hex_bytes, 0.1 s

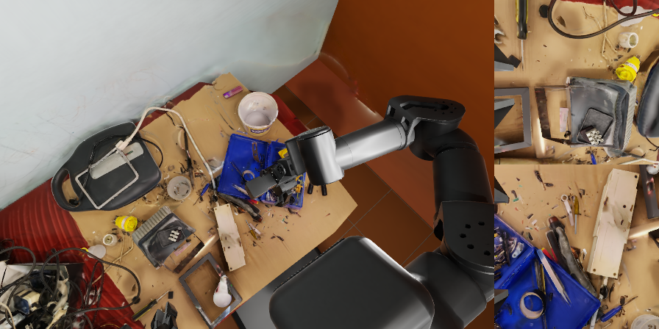R 74 875 189, -24 96 -13, -49 0 87, 83. L -231 880 -158, -16 80 58, 78 -26 57, 29. Camera 1033, 0 95 30, 100 0 0

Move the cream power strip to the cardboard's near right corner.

8CC7F088E85A7EF65F374800800800800800800B74
